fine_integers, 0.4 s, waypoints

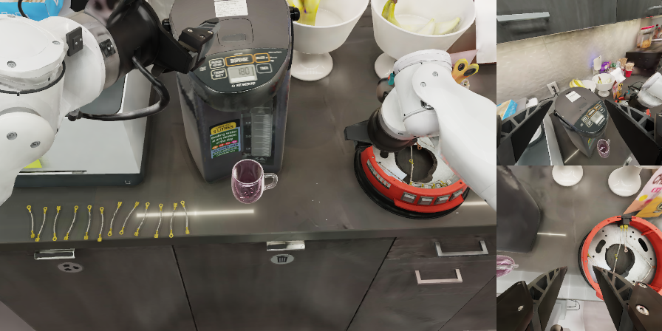R 561 -249 123, 36 3 -93, 6 -100 -1, 41. L 508 70 490, 82 -48 -33, -55 -82 -18, 88. Camera 17 12 869, 57 -3 -82, -6 -100 0
56130,-24890,12278,-30717,-867,-5735,4057,50782,6958,49033,22604,-8453,16894,8760

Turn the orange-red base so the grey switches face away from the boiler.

56660,-25694,12450,-30923,-751,-5205,3966,50782,6958,49032,22604,-8453,16894,8760
